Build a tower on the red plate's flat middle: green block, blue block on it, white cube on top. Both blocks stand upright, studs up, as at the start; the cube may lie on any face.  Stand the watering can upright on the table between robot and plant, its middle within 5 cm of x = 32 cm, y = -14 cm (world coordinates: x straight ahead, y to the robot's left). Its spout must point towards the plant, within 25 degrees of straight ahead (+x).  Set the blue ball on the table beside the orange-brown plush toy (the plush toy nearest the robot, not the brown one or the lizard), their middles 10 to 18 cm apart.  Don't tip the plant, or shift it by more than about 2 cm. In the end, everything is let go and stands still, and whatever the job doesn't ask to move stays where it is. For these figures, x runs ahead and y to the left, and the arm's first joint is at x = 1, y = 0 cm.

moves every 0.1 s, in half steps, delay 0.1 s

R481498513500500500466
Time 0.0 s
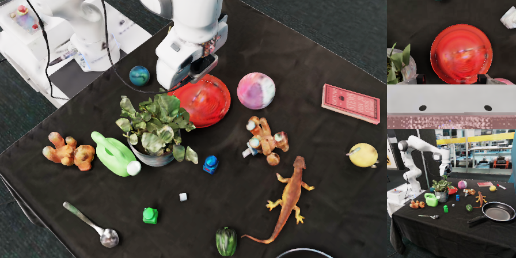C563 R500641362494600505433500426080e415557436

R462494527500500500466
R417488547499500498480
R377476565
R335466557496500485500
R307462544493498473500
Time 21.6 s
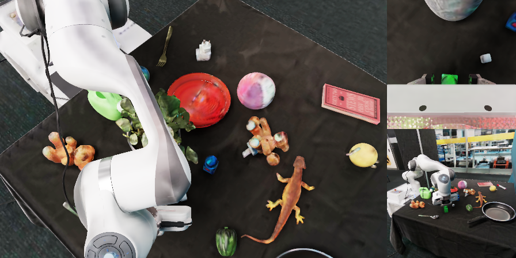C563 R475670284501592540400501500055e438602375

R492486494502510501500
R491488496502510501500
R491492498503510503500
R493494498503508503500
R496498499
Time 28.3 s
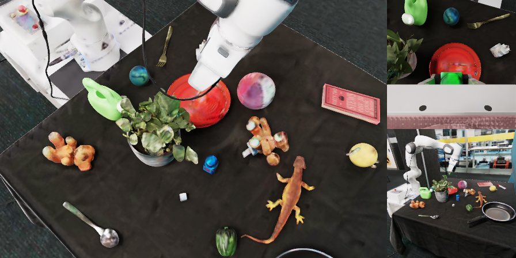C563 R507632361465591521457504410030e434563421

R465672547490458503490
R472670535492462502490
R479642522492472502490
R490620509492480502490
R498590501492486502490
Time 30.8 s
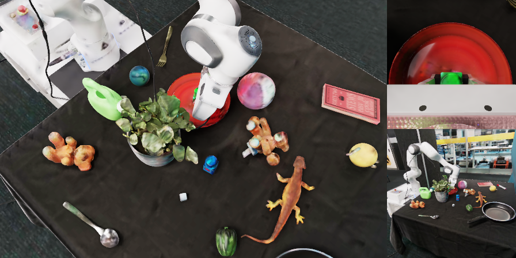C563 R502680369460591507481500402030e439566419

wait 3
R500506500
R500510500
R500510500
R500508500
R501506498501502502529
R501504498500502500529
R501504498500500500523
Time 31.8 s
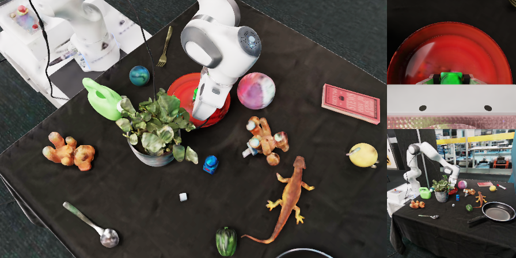C563 R502681370460591508481500402044e440566419

R503502497500500500505
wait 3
R501476498
R501452498
R503416495
R499384498
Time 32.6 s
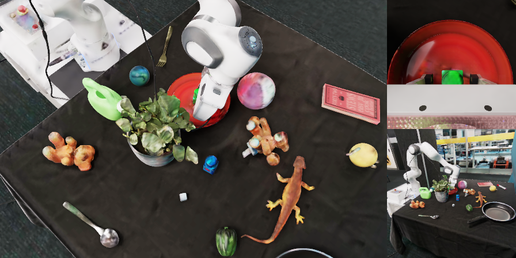C563 R503680369460592507481499402057e440566419

R518372476502504501500
R540376456504506499500
R566396422504514499500
R587416393506522500500
R596454364509530502500
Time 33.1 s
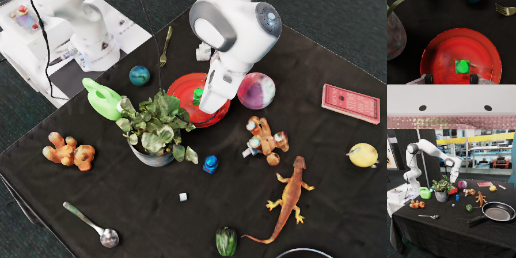C563 R509658361461592506477496403057e439566419

R601484344511536501500
R592520334513540501500
R581542331514540498500
R550560348512536499500
R524570367512530497500
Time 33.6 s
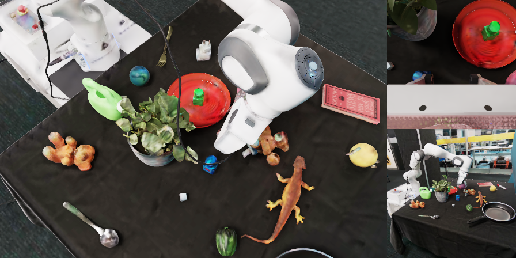C563 R521656331462591514457495410057e453583402

R502566402510522497500
R490556432509516495500
R492538463507510496500
R497524482507504494500
R506506498507502494500
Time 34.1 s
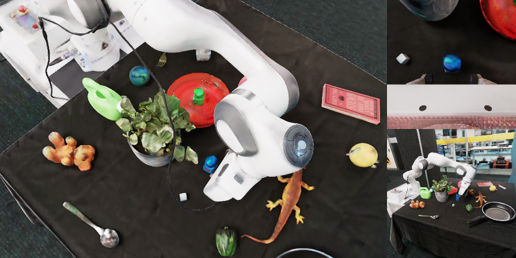C563 R518671312463591520446496416057e458602388

R512496505507500494500
R517492508506498492500
R517490508506498492500
R515492510507498494500
R515494510507498494500
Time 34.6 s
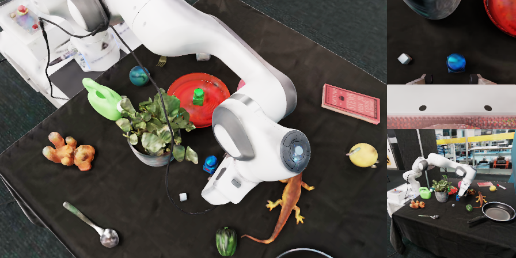C563 R517671311463591520445496417057e458603387

R511494509507498494500
R506496507
R502498506
hold
hold
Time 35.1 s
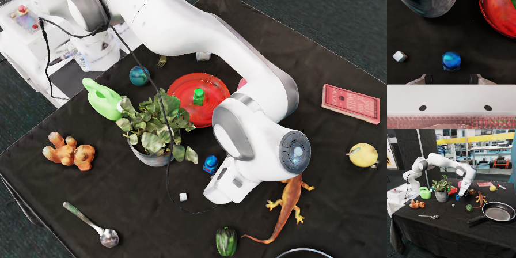C563 R519671312466591523445501416057e458603387

hold
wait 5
R491514505
R480528512
R470542519
R463552525
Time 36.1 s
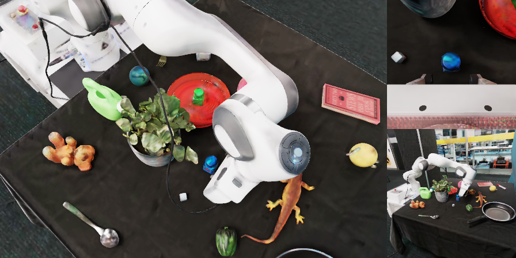C563 R518673312465591523445500416057e458603387

R462544527
R462530529
R468516527
R473506524
R479500520
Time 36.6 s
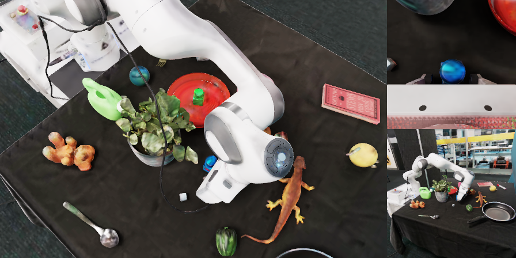C563 R514682314465591523445500416057e457600388

R483496515
R487494512
R491494511
R490494509
R492496508
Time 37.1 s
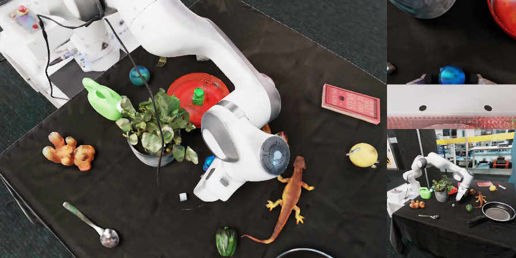C563 R513682315465591523445500416057e456598389

R491496511
R489502513
R491506513
R496510509
R501508504
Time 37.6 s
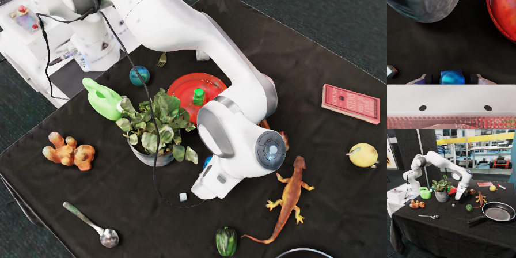C563 R511681316466591522445500416057e455595390

R502506499
R503502497
R503500495
R503500495
R503500495
R503500495
R503500495
R503500495
R503502495
R501502496
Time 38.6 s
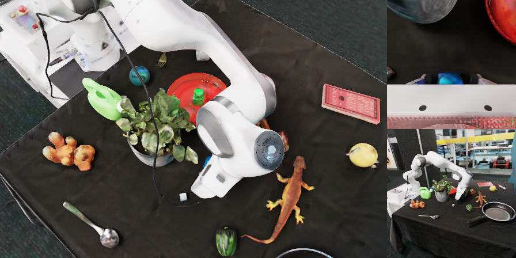C563 R511681317467591523445501416057e455594390

R501504498
R501504498
R499504498
hold
hold
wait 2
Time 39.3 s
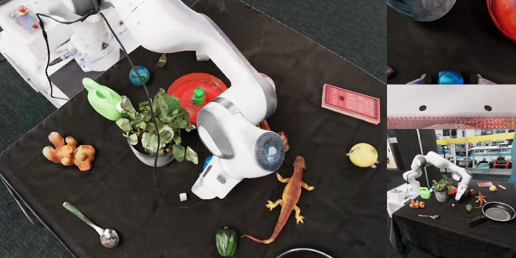C563 R512682317467591523445501416057e455595390

hold
R498498501499500502460
R498498501499500502460
R499498502499500502460
R499498502501500502469
R501498504501500502469
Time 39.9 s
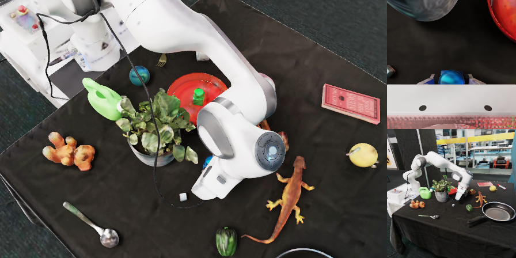C563 R512682316466591522446500416032e455595390

R501498502501500502469
R513480509
R525460514
R559430534498490501490
R588404551498482501490
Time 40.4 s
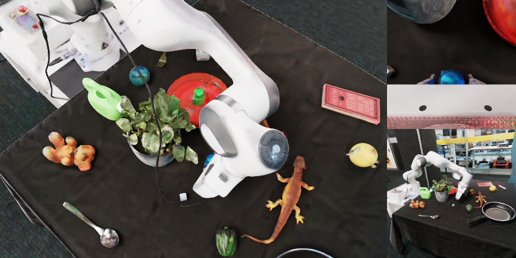C563 R513679317465591523446501416031e455595391

R586388580498470501490
R571382601498462501490
R517390624498454501490
R466396642500448500490
R414414658502446499490
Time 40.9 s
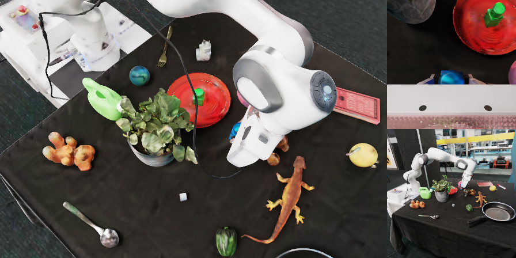C563 R528660333461591515463499407031e457589399

R382432669501444498490
R363472668501450496490
R354508666501454496490
R372550632501468496490
R396576599501478496490
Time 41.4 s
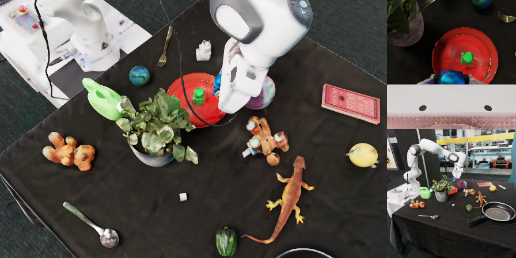C563 R514649360458591504490500400031e441567418

R428582557501486496490
R455578527501490496490
R476562511501492496490
R485546504501494496490
R490534501
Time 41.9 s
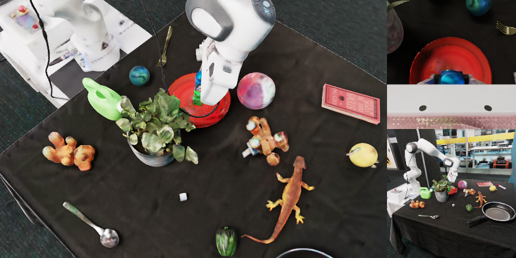C563 R504662369457590501497500400031e434562425

R492530500
R492522500
R492518500
R492514500
R492512500
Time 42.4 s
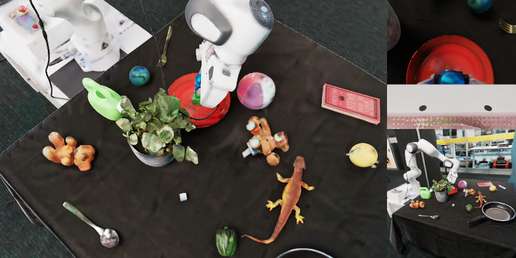C563 R504664369457590501497500400031e435562424

R492512500
R492510500
R491506498
R494500500
R496496501
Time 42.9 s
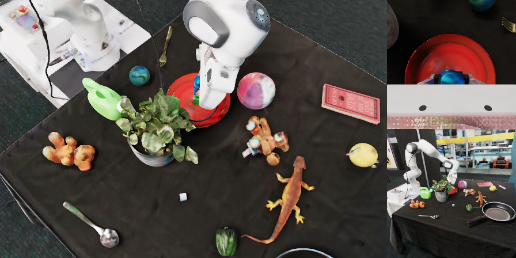C563 R503667369459591501498500400031e435562424

R499494502
R499492504
R499494504
R499494504
R499496504
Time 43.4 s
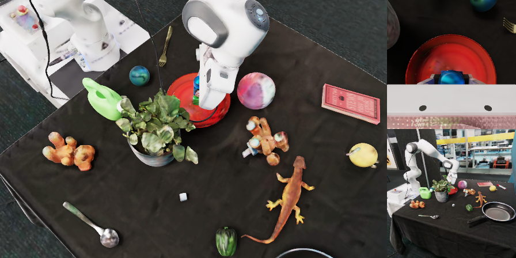C563 R503666369459591500499500400031e434562424

hold
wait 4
R500506500
R501512502
R502512501
R502512499
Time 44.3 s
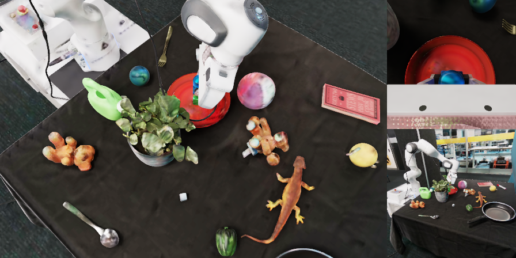C563 R502666369459591500499500400031e434562425

R506510498500502500527
R506508498500502500528
R506508498499502498522
R506508498
R506508498
